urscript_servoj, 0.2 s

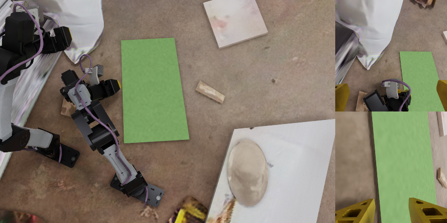R joints 56 121 78 -44 55 19, 324 66 52, 70 -42 -58, 25 -61 75, 35. L joints 3 80 121 -85 -6 -26, 286 210 415, 71 13 -70, 41 -88 25, 94. Camera -55 -325 1353, 27 12 -96, 41 -91 0
servoj([0.9835, 2.1077, 1.3628, -0.7745, 0.9548, 0.3312]) # right
rq_move(161) # right
servoj([0.0497, 1.3902, 2.1052, -1.4906, -0.0962, -0.4476]) # left
rq_move(2) # left

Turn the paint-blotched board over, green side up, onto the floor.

servoj([1.0121, 2.0582, 1.4693, -0.9566, 0.9042, 0.3500]) # right
rq_move(158) # right
rq_move(0) # left
